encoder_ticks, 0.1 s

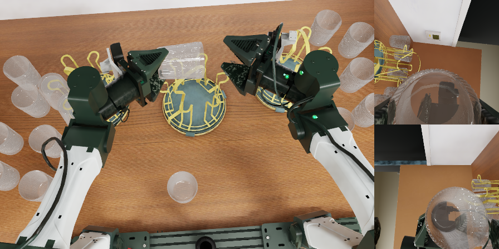R joints 9 75 50 22 -44 89, 367 -65 338, 59 81 -4, -3 -3 -100, 93. L joints -10 75 49 18 42 -88, 370 72 314, 62 -78 -11, 12 -4 99, 68. Camera 15 32 903, 34 0 -94, -6 -100 -2
2155,2906,2613,2301,1543,3056,93,1938,2901,2600,2250,2526,1048,68

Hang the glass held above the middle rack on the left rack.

2089,2848,2597,2147,1489,2912,93,1979,2842,2671,2070,2534,1154,27
